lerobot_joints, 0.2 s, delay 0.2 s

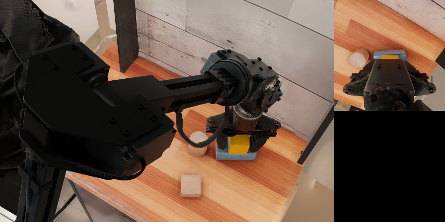R joints -15 25 14 2 52 -43, 331 -100 48, 0 0 -100, 44 -90 0, 40. Camera 29 -154 631, 43 25 -86, 50 -86 0
{"j1.pos": -14.9, "j2.pos": 25.2, "j3.pos": 13.9, "j4.pos": 2.0, "j5.pos": 51.6, "j6.pos": -43.4, "grip.pos": 72}

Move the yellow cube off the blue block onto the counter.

{"j1.pos": -15.1, "j2.pos": 22.6, "j3.pos": 13.7, "j4.pos": 2.2, "j5.pos": 54.5, "j6.pos": -43.2, "grip.pos": 34}
